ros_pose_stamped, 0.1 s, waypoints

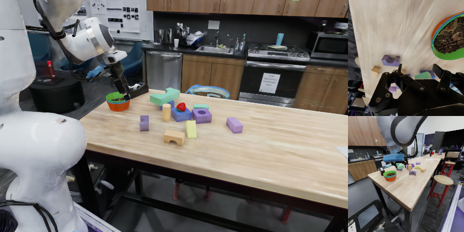R 518 157 99, 14 -35 -93, 81 58 -10, 89. Camera -141 -401 478, 78 38 -49, 45 -89 2
pose: {position: {x: 0.5179, y: 0.1573, z: 0.0989}, orientation: {x: 0.439, y: 0.877, z: -0.128, w: 0.145}}
gripper: {position: 0.0888}

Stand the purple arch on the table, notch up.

pose: {position: {x: 0.4736, y: 0.0899, z: 0.0889}, orientation: {x: 0.449, y: 0.862, z: -0.129, w: 0.196}}
gripper: {position: 0.0886}
